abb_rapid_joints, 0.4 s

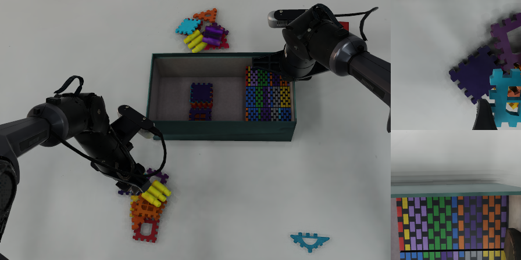R joints 30 130 -101 -13 54 38, 448 -91 77, 24 -1 -97, -1 -100 0, 2. L joints -12 101 -46 -12 46 35, 229 229 65, -16 -11 -98, -59 -78 19, 47. Camera -12 24 856, 40 9 -91, 3 -100 -8
T_ROB_R: MoveAbsJ [30.0,130.1,-101.4,-13.3,53.6,37.7], vmax, fine, tool0;
T_ROB_R: g_MoveTo 2.5;
T_ROB_L: MoveAbsJ [-11.5,101.3,-45.8,-11.5,46.3,34.8], vmax, fine, tool0;
T_ROB_L: g_MoveTo 46.7;

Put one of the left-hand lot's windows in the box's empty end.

T_ROB_R: g_MoveTo 0.0;
T_ROB_L: MoveAbsJ [-11.2,99.5,-46.5,-10.8,46.7,34.4], vmax, fine, tool0;
T_ROB_L: g_MoveTo 35.3;
